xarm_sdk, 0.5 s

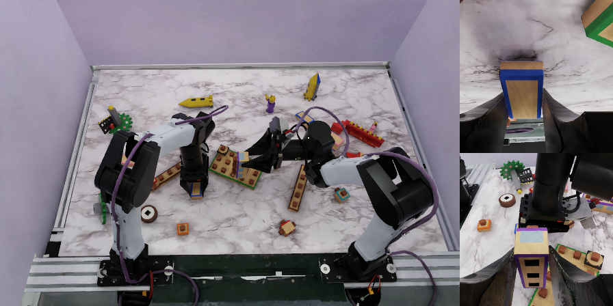R 267 0 158, -3 100 1, 100 3 -5, 31. L 230 145 17, -19 -5 -98, 2 -100 4, 31. Camera -166 52 944, 50 -1 -87, -1 -100 0
right.set_servo_cartesian([267.2, 0.0, 157.6, -75.0, -86.9, -13.3])
right.set_gripper_position(309)
left.set_servo_cartesian([230.3, 144.9, 17.3, 177.4, 11.3, 0.9])
left.set_gripper_position(308)

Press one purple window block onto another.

right.set_servo_cartesian([267.3, 0.0, 157.5, -75.4, -86.8, -12.9])
right.set_gripper_position(0)
left.set_servo_cartesian([221.8, 148.9, 11.8, 179.8, 13.7, 1.5])
left.set_gripper_position(0)
